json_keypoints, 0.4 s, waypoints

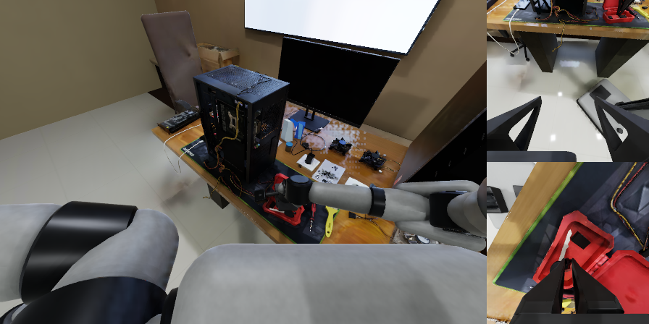R 402 -92 33, 8 -4 -100, 100 2 8, 11. L 200 397 87, 63 -48 -61, -61 -80 0, 89. Base. Camera 62 61 634, 70 0 -72, 0 -100 0
{"right": {"points": [392.6, -86.6, 152.6, 386.8, -92.0, 31.9, 418.0, -91.5, 34.4]}, "left": {"points": [124.7, 454.3, 160.7, 167.2, 353.3, 87.4, 233.4, 440.1, 87.5]}, "base": [0.0, 0.0, 0.000]}

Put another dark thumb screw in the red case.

{"right": {"points": [394.8, -88.2, 147.2, 392.0, -93.6, 26.6, 417.9, -93.3, 28.8]}, "left": {"points": [124.7, 454.3, 160.8, 166.9, 353.1, 87.4, 233.6, 440.5, 87.6]}}
